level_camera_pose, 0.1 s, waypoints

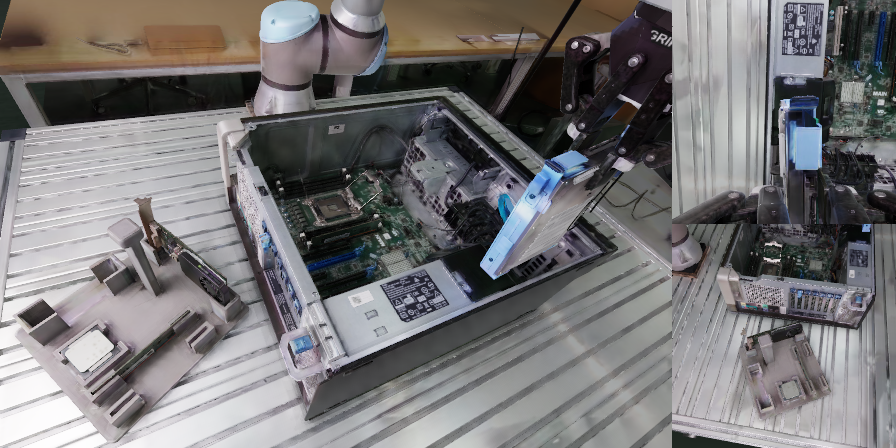R 251 158 240, 12 99 4, -47 2 88, 25. Camera 495, 11 74 66, 99 -15 0
R563539310512599504453502588025

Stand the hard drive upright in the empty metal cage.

R580540319513599506457500590000
